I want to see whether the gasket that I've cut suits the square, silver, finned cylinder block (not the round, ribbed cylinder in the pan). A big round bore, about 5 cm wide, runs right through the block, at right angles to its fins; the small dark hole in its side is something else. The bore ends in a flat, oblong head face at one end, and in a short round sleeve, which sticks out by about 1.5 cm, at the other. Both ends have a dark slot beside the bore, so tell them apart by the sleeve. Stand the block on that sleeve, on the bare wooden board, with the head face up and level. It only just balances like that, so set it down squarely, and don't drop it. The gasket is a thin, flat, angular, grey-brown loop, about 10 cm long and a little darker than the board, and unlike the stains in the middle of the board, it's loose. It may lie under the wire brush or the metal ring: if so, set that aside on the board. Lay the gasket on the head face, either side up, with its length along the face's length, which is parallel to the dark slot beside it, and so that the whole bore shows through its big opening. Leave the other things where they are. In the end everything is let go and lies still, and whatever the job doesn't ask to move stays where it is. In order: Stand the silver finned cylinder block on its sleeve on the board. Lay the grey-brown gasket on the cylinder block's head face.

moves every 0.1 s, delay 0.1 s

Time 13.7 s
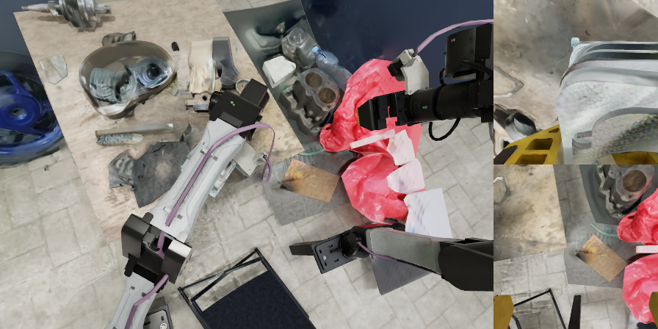C568 R589610326483590541594503533094 L505653316487598518446508416019

L501507501
L501507502
L501506501
L501504501
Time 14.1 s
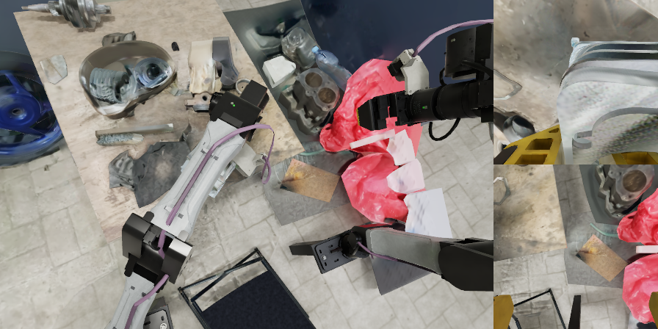C568 R589610326483590541594503533094 L506654316487598518445508417019

L501504500
L501504500
L500504500
L500509500
L499514500
L500517500500500499490
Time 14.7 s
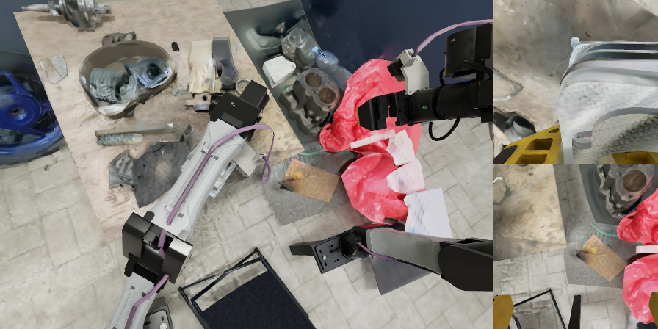C568 R589610326483590541594503533094 L506656316487598517445507417019

L500514500
L502502502503500497490
L503492505505500496490
L503490505505500496490
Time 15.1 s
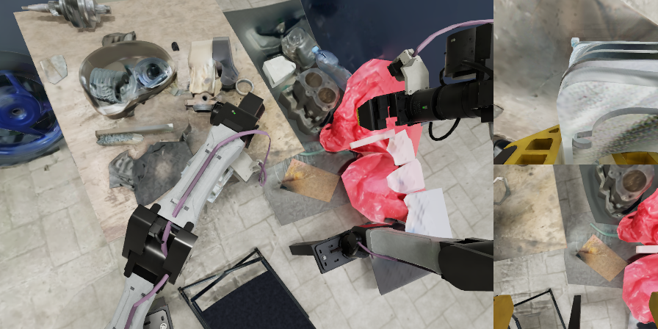C568 R589610326483590541594503533094 L505665315485598514445504417019

L502492502504500497490
L502495501503500497490
L502498501503500497490
L502500502502500498490
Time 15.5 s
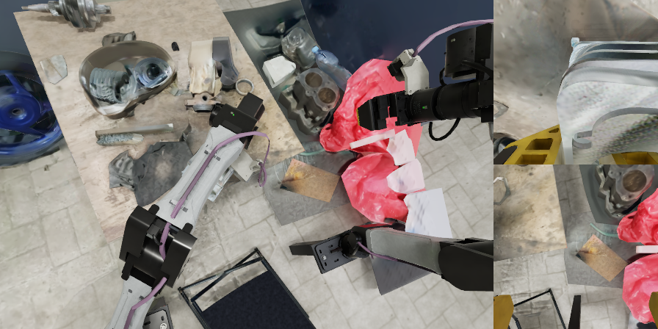C568 R589610326483590541594503533094 L505665316486598516445506417019

L502500502
L502500502
L502500502
L502500502
L502500502
L502500502
L502500502
L502500502
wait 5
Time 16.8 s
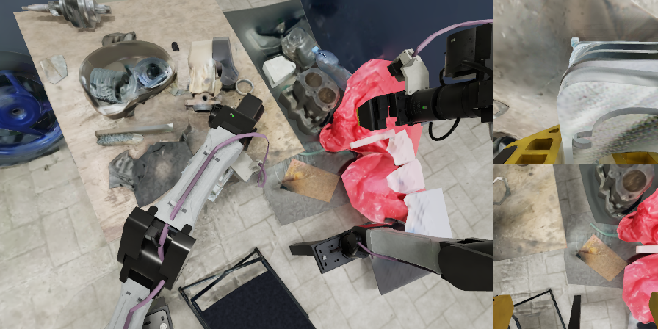C568 R589610326483590541594503533094 L505665316487598517445507417019

hold
L501503501
L501505501
L501505501
L501505501
L501505501
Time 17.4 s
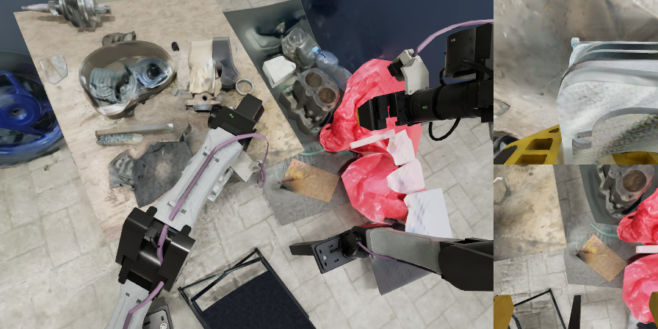C568 R589610326483590541594503533094 L505665316487598518445508417019

L501505501
L501505501
L501505501
L501505501
L500505501
L500505501
L500505501
L500505501
L501504501
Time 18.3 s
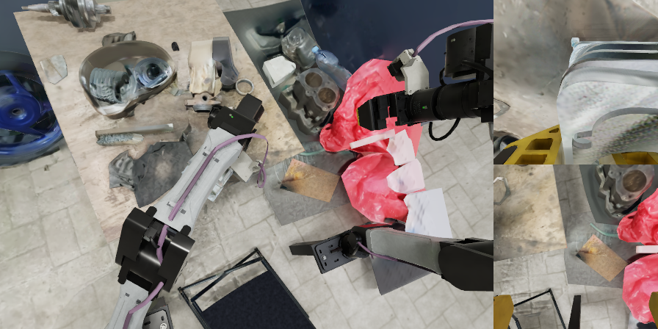C568 R589610326483590541594503533094 L505665316487598518445508417019

L500504501
L500503501
L500502500
hold
L500501500
L500500500500500500514
L500500500500500500506
hold
L499500497
L499500497
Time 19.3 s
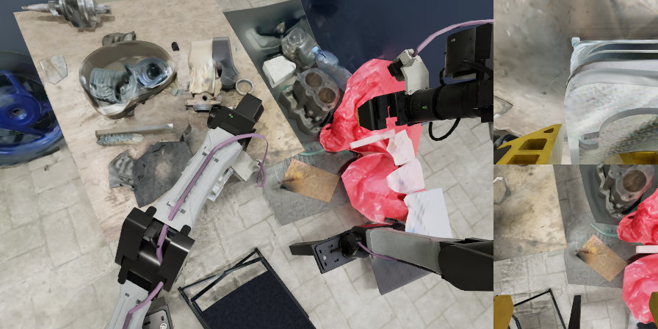C568 R589610326483590541594503533094 L505665317488597519445509417025

L499500497
L500495498500500500500
L500491498501500499500
L500484499503500498504
L500478499504500498500
L500470499505500497509
L499466497505500497506
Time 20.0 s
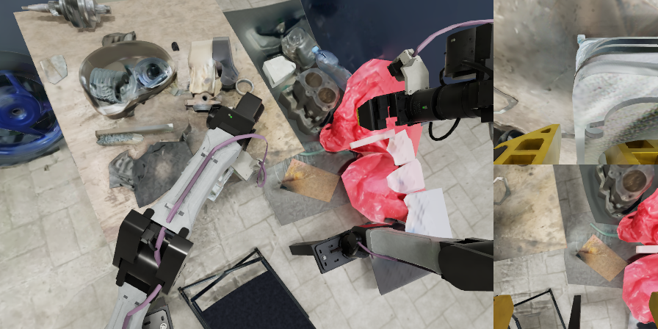C568 R589610326483590541594503533094 L506662317489597522445512418030

L499460496507500496514
L498455495507500496511
L489464489506493495509
L479476483503485493500
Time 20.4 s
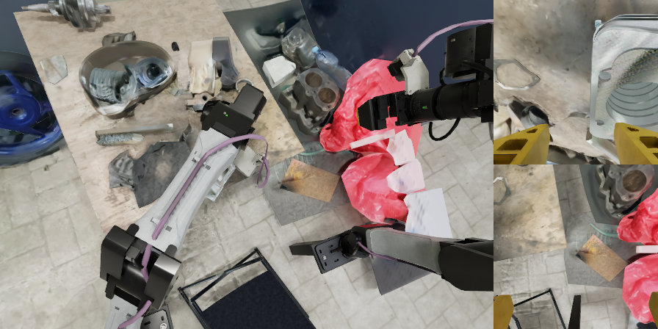C568 R589610326483590541594503533094 L506651318494595531446523419046

L471488478501479492500
L469492480501476491500
L473492482502475489506
L476490482503475488506
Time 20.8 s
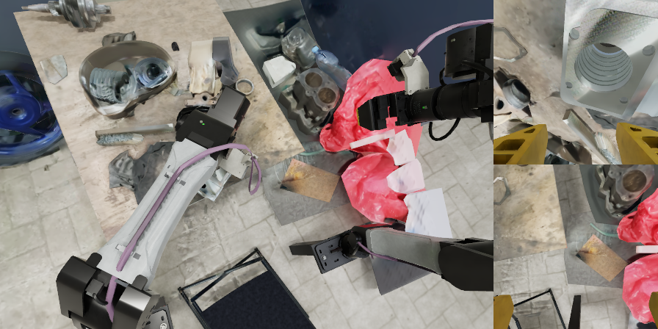C568 R589610326483590541594503533094 L497647312494594533463528412049

L477489482503474487506
L476489482503474487500
R489509503498504500495 L479491484502476488500
R478519507497508500495 L482493485502479490500
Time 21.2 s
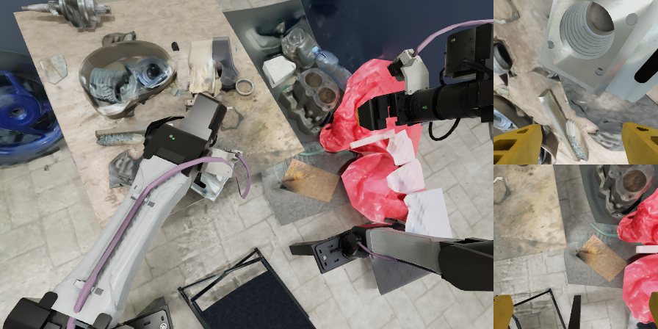C568 R589610326483590541595503532093 L488644307495593536489535407056

R469527510496511500500 L485495486501482491500
R478521510497511500500 L491497489500487493500
R480519514498514500493 L490496489500487493506
R478520515499516500493 L488496488500486492506
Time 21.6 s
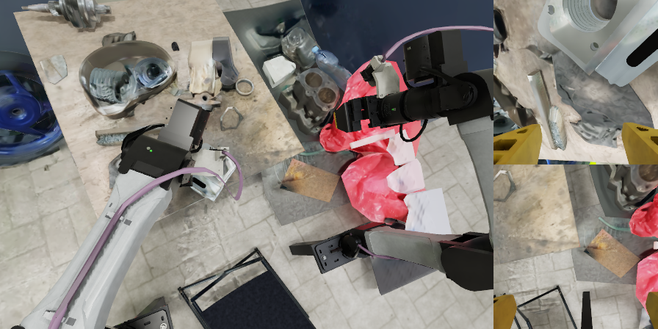C568 R580617327485592536596505528088 L482642304495592538507538408057

R472525515498517500500 L485496485500484492500
R479521512499514500500 L489495488500488493500
R480520514500515500494 L490495489500488493500
R478521514501516499494 L489497488500487493500
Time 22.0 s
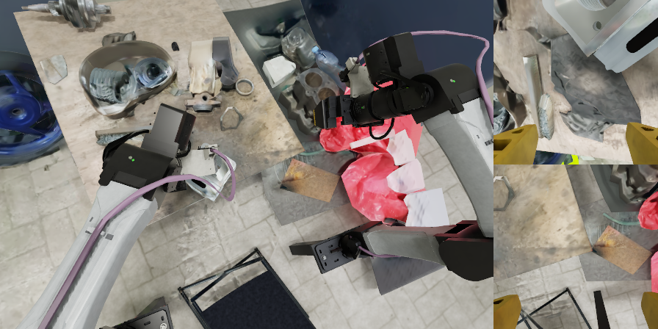C568 R571624329489593534598505518082 L478640301495592539521539410062

R470525515500516499500 L485498485500485492500
R478522513500513499500 L489497487500488493500
R480522513501514499494 L489495488500487493506
R479521513502515499494 L489496489500487493506
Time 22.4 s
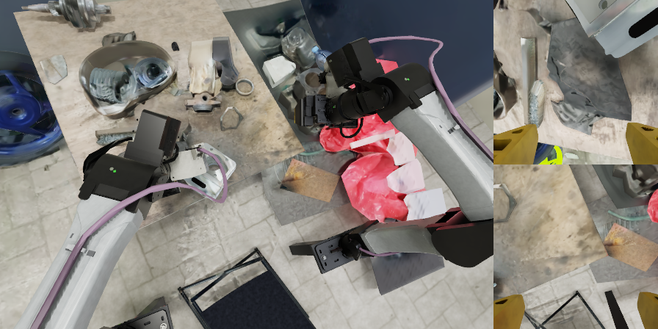C568 R562632332493594533600505507077 L473639298495591540534540414063

R471525514502515498500 L486497486500485492500
R478521511502513498500 L489498488500488493500
R478520513503514499494 L490497488500488493500
R477518514505515499494 L489497488500487493500
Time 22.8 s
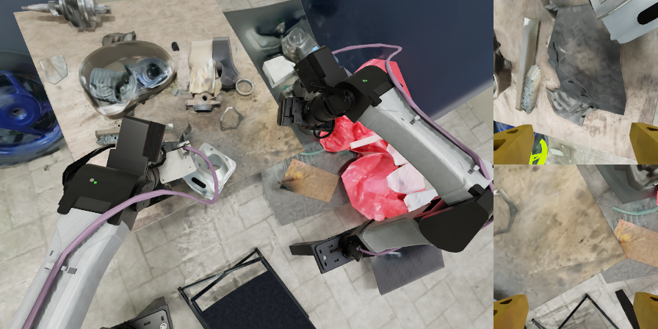C568 R554640334498594533600503497072 L468638295494591541546539420067

R471523515505515499500 L486497486500485492500
R477517514504512499500 L489498489500488493500
R477515516506512500494 L490497489500488493506
R475512517508514500494 L489498488500487493505
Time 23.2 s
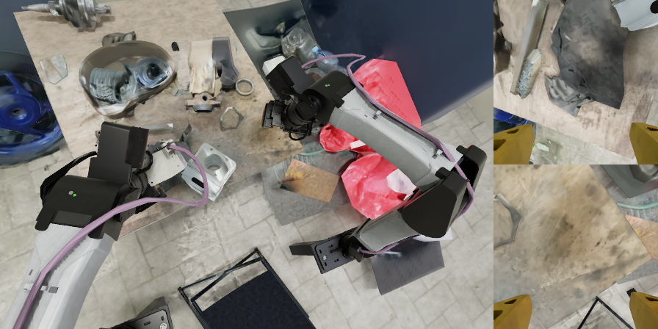C568 R546648336503594533599502487066 L463637292494590543558538428068

R468517518509514500500 L486498486500485492500
R475515514507511499500 L490498488500488493500
R477516514507512499494 L490497488500488493500
R476515516508513500494 L490498488500487493500
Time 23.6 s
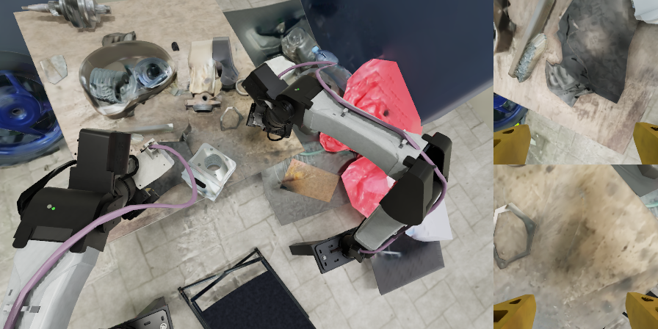C568 R537655338506593536597502478061 L459635290493590544568537437072

R469518518510514500500 L486499486499485492500
R476516513508511499500 L490499488499489493500
R477517512508511499493 L490499487499489493506
R476516514509512499493 L489500485499488493506
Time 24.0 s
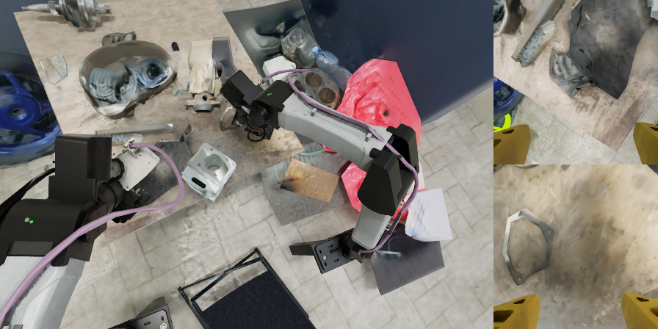C568 R528663341510591539595504468054 L454634287492589546578534448075

R470519517510513500500 L486500483499485492500
R477516513508510499500 L491500486498489493500
R490509508506508498500 L488500484498486492500
R501500506505506498500 L484500481499483490500
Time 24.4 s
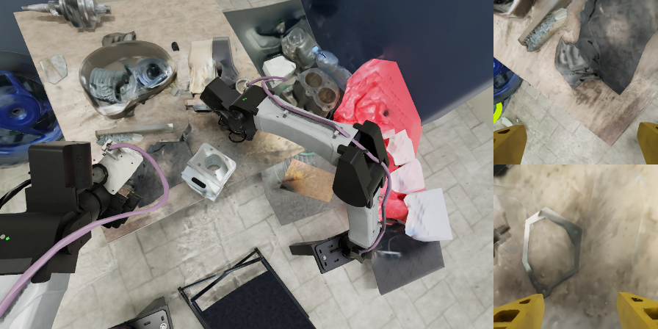C568 R519669344511590543592507461050 L449632285490588547585532458078

R503495506505504498500 L477498477499478488506
R503496505504503498500 L476496475500477488506
R503496504503502498500 L478497476500477487506
R503496504503502498500 L479499476500477487500
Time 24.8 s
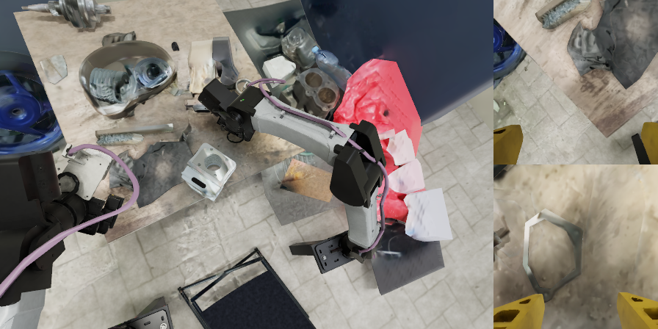C568 R519669344512589544591508459050 L440630279487587548594525479084

R503497504503501498500 L479500476500477486505
R502498502 L480499477500477486500
L482499479500479487505
L486499481500482488500
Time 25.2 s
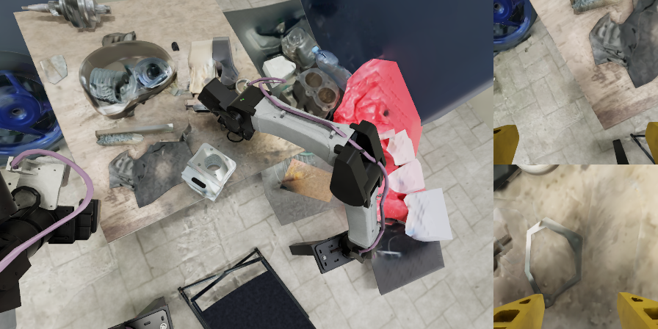C568 R520668346514587547590508458050 L431628273484587547599516505090

L490499484500485489500
L496499489500490491500
L498498491500492492500
L499497492500493493500
